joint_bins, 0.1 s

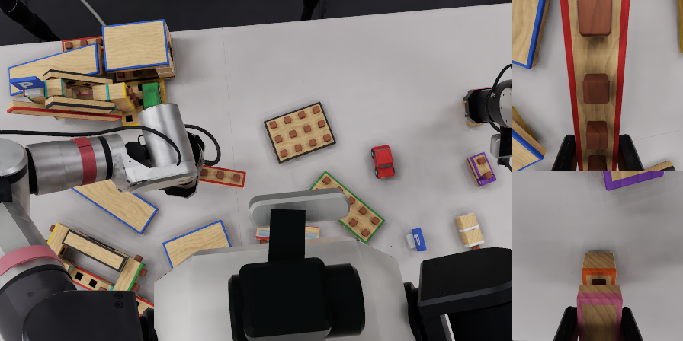R joints -43 -70 67 -63 -90 29 91, 355 -469 64, 25 0 -97, -2 100 0, 31. L joints -68 47 -86 -99 -126 -62 117, 272 136 84, 0 0 -100, 97 -26 0, 31. Camera 82 21 1224, 15 -2 -99, -10 -100 0

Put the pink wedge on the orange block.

128 129 128 130 127 128 126 0 128 128 128 128 128 128 128 0
